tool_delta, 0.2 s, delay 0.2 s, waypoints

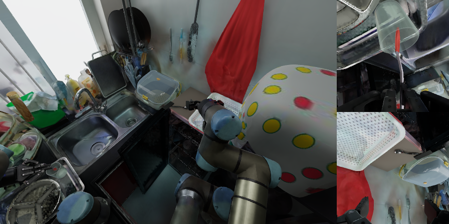R 147 486 495, -3 52 85, -100 -1 -3, 88. L -621 754 291, 71 48 51, -41 -30 86, 9. Camera 1104, 0 75 66, 100 0 0

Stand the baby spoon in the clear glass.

L514498507499500499491
